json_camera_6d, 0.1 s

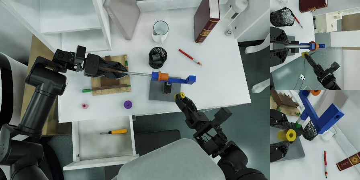R 209 30 895, -35 -70 62, 80 11 58, 30. L -43 -72 805, 94 17 31, -11 97 -20, 10. Camera 1003, 0 -20 -98
{"right": {"position": [0.209, 0.030, 0.895], "rotation": [0.479, -0.706, -0.521, 0.804, 0.114, 0.584], "gripper": 0.030}, "left": {"position": [-0.043, -0.072, 0.805], "rotation": [0.336, -0.155, -0.929, -0.107, 0.974, -0.201], "gripper": 0.010}}

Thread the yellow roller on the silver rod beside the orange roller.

{"right": {"position": [0.209, 0.028, 0.882], "rotation": [0.592, -0.687, -0.422, 0.719, 0.213, 0.662], "gripper": 0.000}, "left": {"position": [-0.043, -0.072, 0.805], "rotation": [0.336, -0.155, -0.929, -0.108, 0.974, -0.201], "gripper": 0.000}}
